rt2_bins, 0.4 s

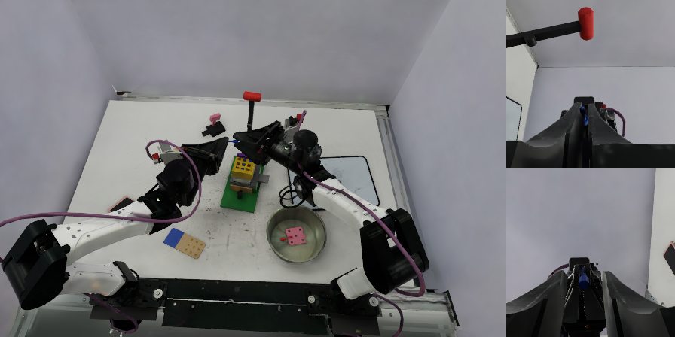R 348 -3 289, 60 80 -3, -2 -2 -100, 30. L 340 44 291, 97 -25 -2, 2 -2 100, 4. Camera -152 -48 935, 54 1 -84, 3 -100 1

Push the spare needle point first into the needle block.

0 128 128 130 128 127 130 255 128 128 128 129 128 128 255
